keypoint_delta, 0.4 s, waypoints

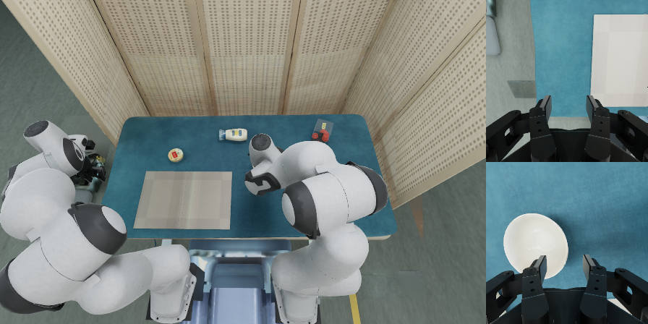R 72 1047 560, 5 98 20, -26 21 -94, 45. L -595 901 443, 0 100 0, 100 0 -1, 45. Camera 1166, -1 87 50, 100 1 0

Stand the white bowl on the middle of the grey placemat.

R500506502497500496500498504 L498495498497500498506500498
